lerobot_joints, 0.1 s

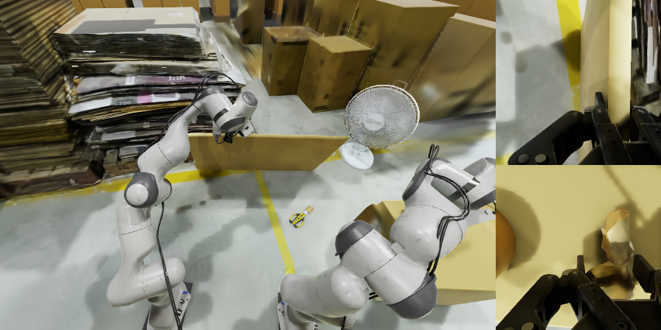R joints -15 -2 -40 -100 -1 98 -74, 311 -755 414, -2 1 -100, -31 95 2, 53. L joints 24 52 -100 -70 86 65 35, 654 119 488, 33 38 -86, 91 10 40, 19. Camera -121 -48 1152, 67 4 -75, 9 -100 3
{"right_j1.pos": -14.7, "right_j2.pos": -2.0, "right_j3.pos": -39.9, "right_j4.pos": -99.7, "right_j5.pos": -1.4, "right_j6.pos": 97.9, "right_j7.pos": -73.8, "right_grip.pos": 61, "left_j1.pos": 24.3, "left_j2.pos": 51.5, "left_j3.pos": -99.9, "left_j4.pos": -70.1, "left_j5.pos": 86.4, "left_j6.pos": 65.5, "left_j7.pos": 34.5, "left_grip.pos": 22}

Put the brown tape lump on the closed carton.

{"right_j1.pos": -14.9, "right_j2.pos": -2.8, "right_j3.pos": -40.0, "right_j4.pos": -101.3, "right_j5.pos": -1.9, "right_j6.pos": 99.9, "right_j7.pos": -72.1, "right_grip.pos": 91, "left_j1.pos": 24.3, "left_j2.pos": 51.5, "left_j3.pos": -99.9, "left_j4.pos": -70.1, "left_j5.pos": 86.4, "left_j6.pos": 65.5, "left_j7.pos": 34.5, "left_grip.pos": 0}
